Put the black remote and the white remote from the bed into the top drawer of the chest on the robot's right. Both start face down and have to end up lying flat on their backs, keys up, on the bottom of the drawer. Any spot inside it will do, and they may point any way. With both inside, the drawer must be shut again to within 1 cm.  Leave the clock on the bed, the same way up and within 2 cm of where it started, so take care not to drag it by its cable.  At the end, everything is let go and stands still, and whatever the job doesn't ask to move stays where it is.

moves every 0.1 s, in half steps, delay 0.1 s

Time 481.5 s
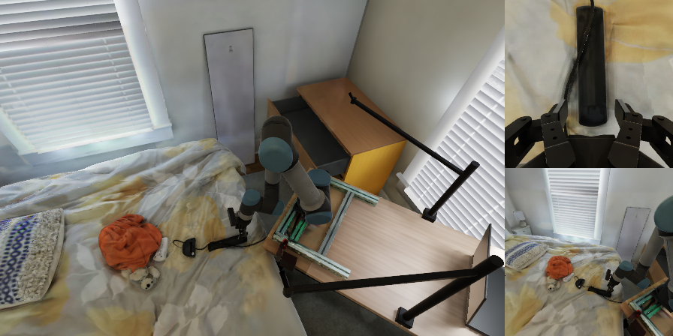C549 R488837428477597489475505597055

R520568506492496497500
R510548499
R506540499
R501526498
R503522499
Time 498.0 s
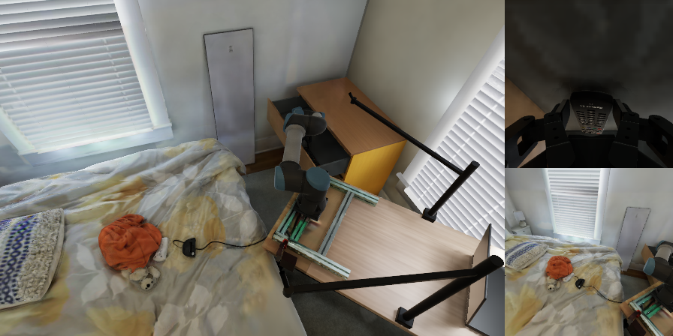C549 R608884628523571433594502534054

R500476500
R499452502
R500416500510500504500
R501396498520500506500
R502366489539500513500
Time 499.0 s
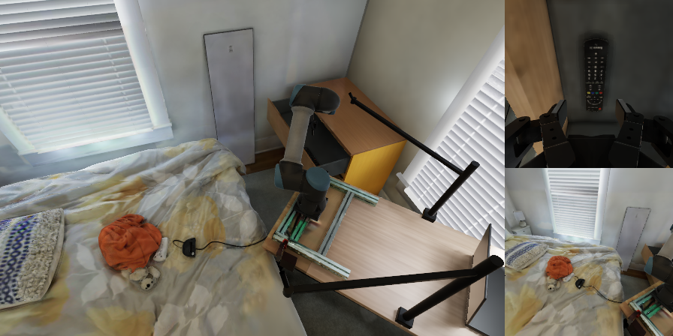C549 R607843623510594468594502535057

R410412426532490513500
R394442416521488508500
R379472411508486505500
R377478410507484504500
R373480410505484503500
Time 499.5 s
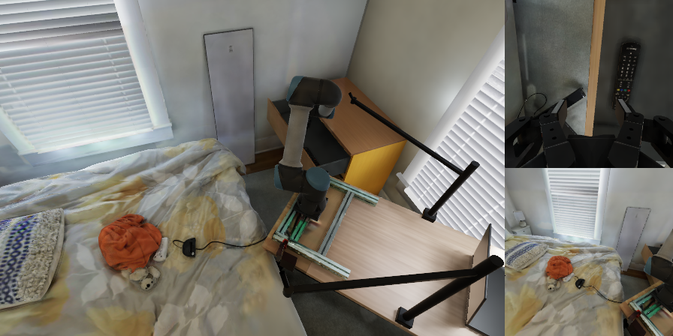C549 R586828606503599488590502543057

R374480408505484503500
R373480410505486503500
R373482410505484503500
R373482410506484502500
R373482410505484503500
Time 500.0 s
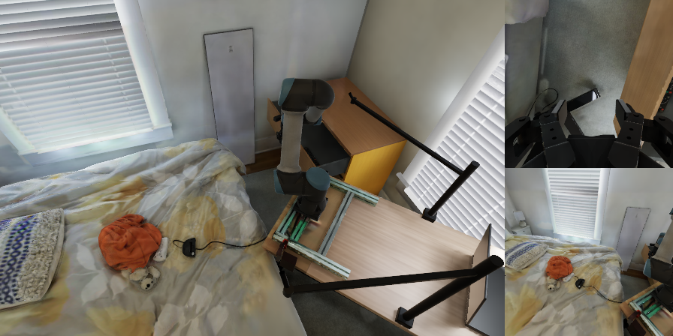C549 R558825585502600491584503554057

R374482408505486503500
R374482408507486504500
R374484408507484504500
R373484410505484503500
R372484407505484503500
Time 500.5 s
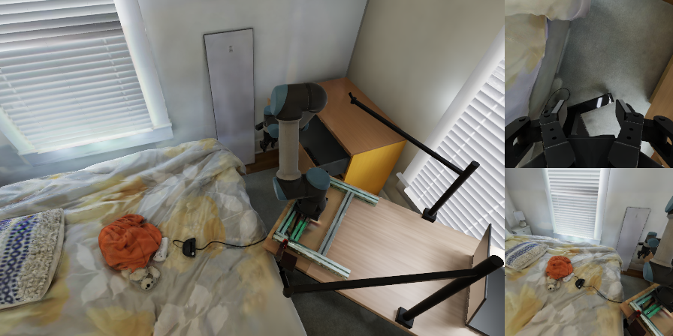C549 R530822564501600496577502564057

R372482407505486503500
R377484403505484503500
R377486403504484505500
R381490396504482505500
R382490394506484506500
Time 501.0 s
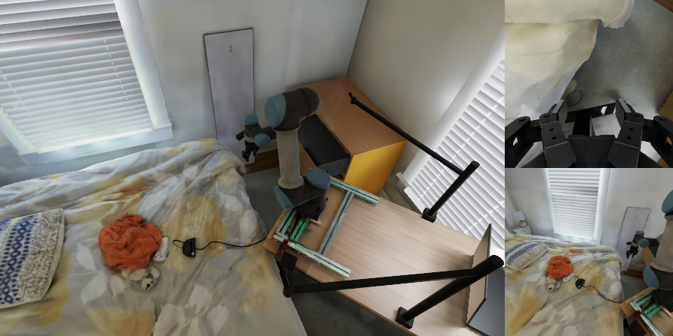C549 R502819543499600499568502573057

R386492389506482506495
R389494387506482506495
R394498383503480507492
R395502381503480507500
R399504379504480509493
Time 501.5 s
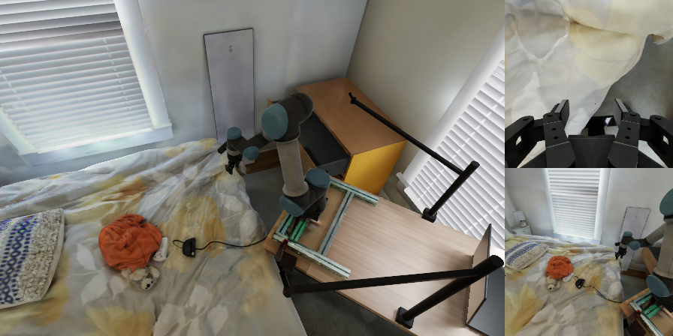C549 R477818518495600502557501582050

R400506377504480509500
R405508373504480509491
R406512372504480509495
R413514369504478509490
R416516368504478509494
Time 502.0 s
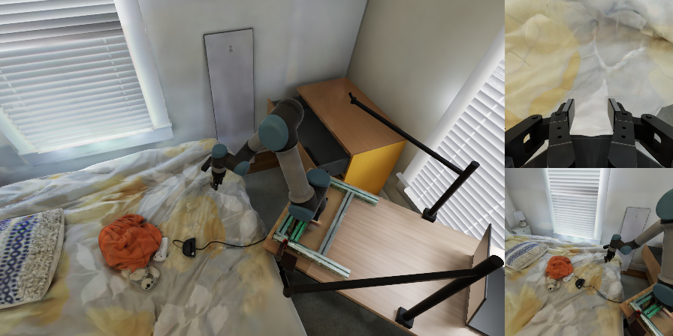C549 R456820490487599503543502590040

R418514365502478508489
R418516365502478508494
R418516365502478511489
R417516366502478511494
R418516365502478511489
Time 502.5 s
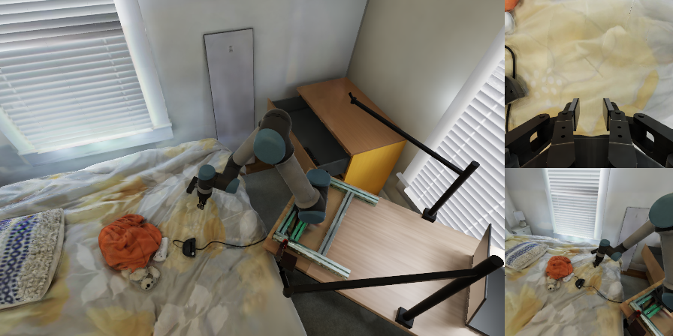C549 R437823459480598503526503596026

R418516365502478508495
R419516366504478509489
R418516365504478509494
R419518366504478509489
R419518366504478509495
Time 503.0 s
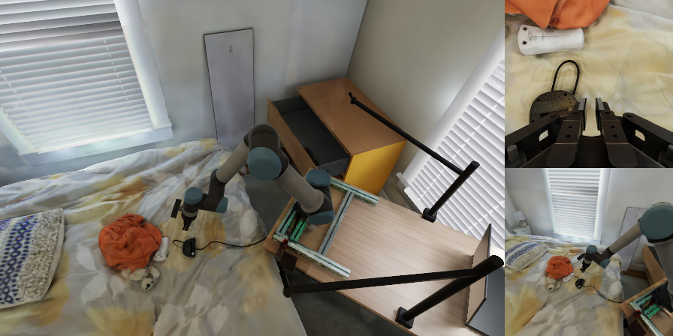C549 R419826429472596501509502600011

R426516377502480508491
R434514387503482507495
R450512414501486506494
R462512433502490504500
R481508467
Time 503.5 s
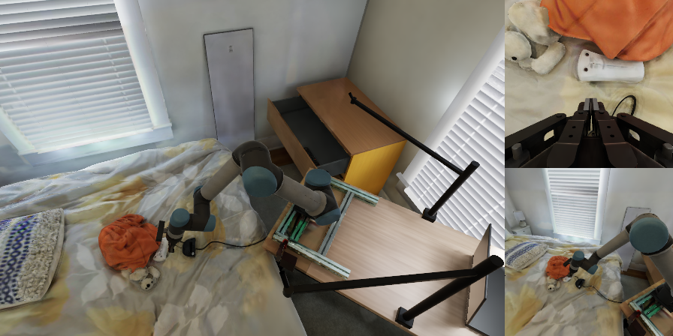C549 R404829405466594498495500600002

R491506485
hold
hold
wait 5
R482510491
R464522482
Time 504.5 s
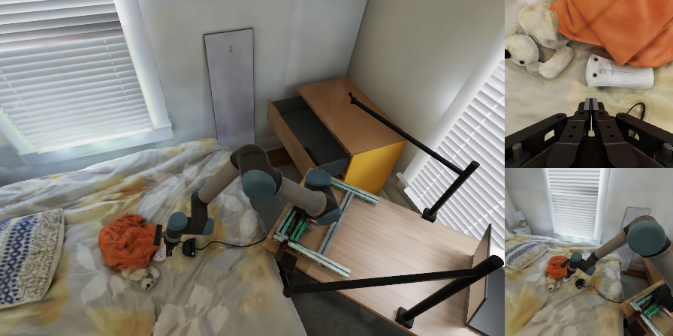C549 R402830401466594498494500600001

R438538468
R427548463
R432558469
R449562479
R469564492
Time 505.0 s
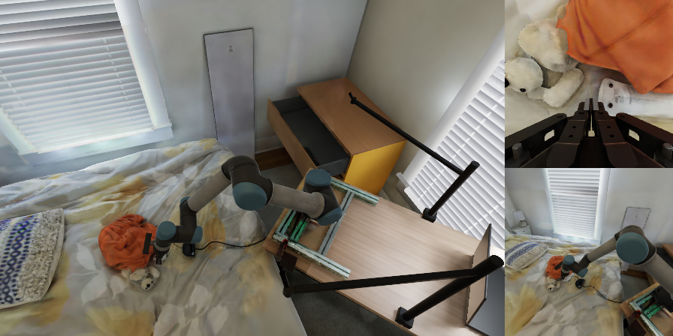C549 R389839395466594498494500600001

R479562496
R487552509
R490542515
R494524527
R498512532
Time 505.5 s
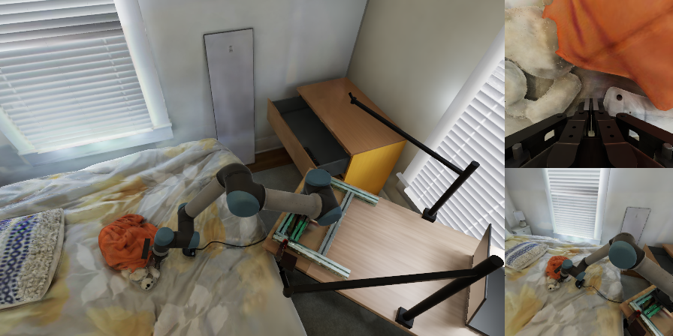C549 R385851396466594498494500600001

R502504537
R504500538
R506496539
R506494539
R507492538
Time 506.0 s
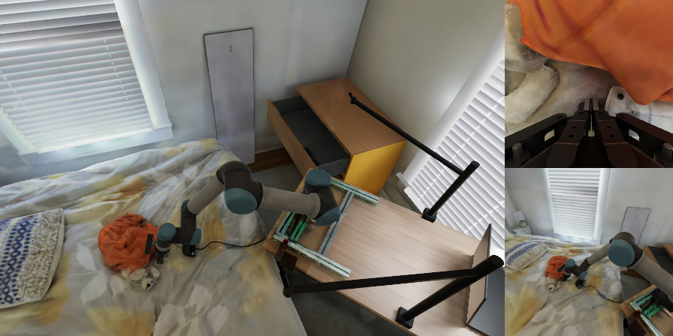C549 R386854403467594498494500600001

R507492538
R507490538
R507490538
R508470524
R508450510
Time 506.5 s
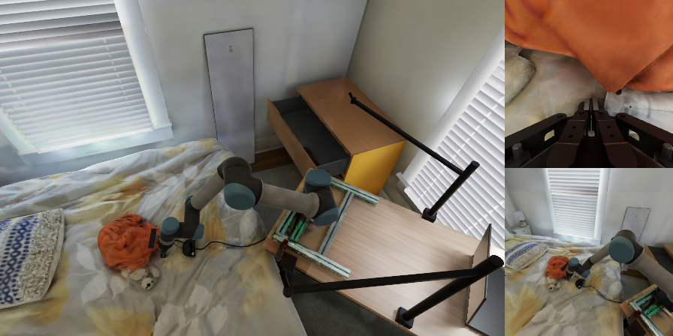C549 R388854411467594498494500600001

R512424508499490502499
R515412514498478503499
R516416531498456503514
R514426545498442506505
R510442556497432508511
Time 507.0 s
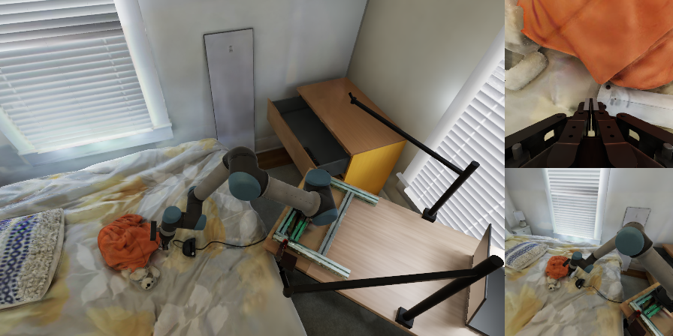C549 R392840414467594491476501597007

R507450559495430508500
R501468562492430509515
R497478564489430510509
R492492568486432510520
R488496571484432511511
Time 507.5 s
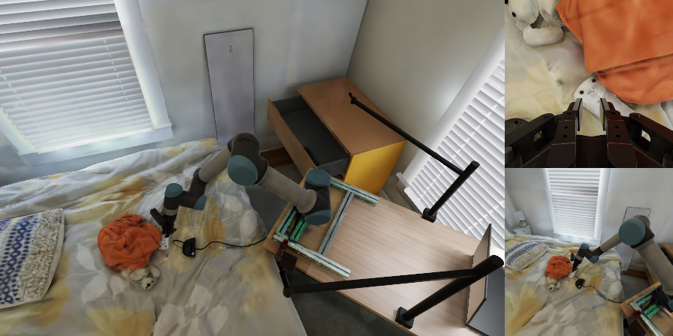C549 R393834427472591469429502570021

R487504572484432511522
R487508570484432511513
R488508564485438509518
R490508557487444509509
R494506546490456508512
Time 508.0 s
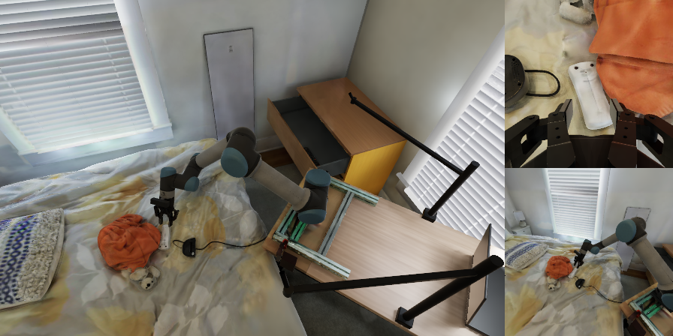C549 R390835442488584446403502525047

R494506539492466505505
R498504522496482502500
R498502511497494501500
hold
hold
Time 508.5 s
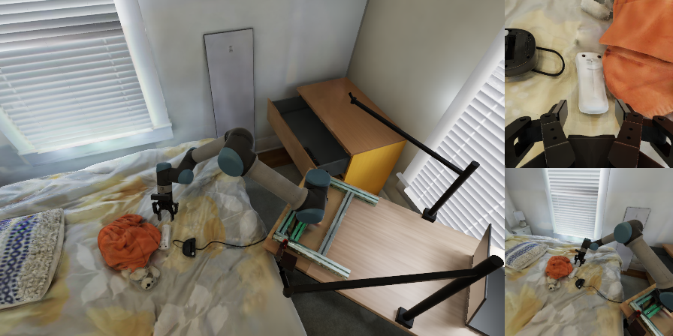C549 R389836447496581441400500506056

hold
hold
R496518495497498493500
R491538487494496484500
R492550479494494484500
R496548476495496490500
